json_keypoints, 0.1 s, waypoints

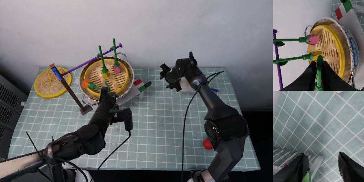R 430 -157 165, 28 20 -94, -76 -55 -34, 43. L 268 78 310, 85 -11 -52, -52 -5 -85, 7. Camera -17 -15 849, 50 1 -87, 1 -100 0
{"right": {"points": [396.3, -180.0, 277.3, 454.0, -139.2, 175.4, 406.6, -173.9, 153.9]}, "left": {"points": [166.6, 90.6, 372.0, 261.3, 77.0, 298.4, 275.5, 78.2, 321.4]}}

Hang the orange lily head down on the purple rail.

{"right": {"points": [396.2, -180.9, 277.1, 454.5, -139.1, 175.7, 406.1, -174.0, 153.5]}, "left": {"points": [174.4, 104.6, 398.1, 270.4, 90.0, 326.9, 281.1, 95.8, 342.9]}}
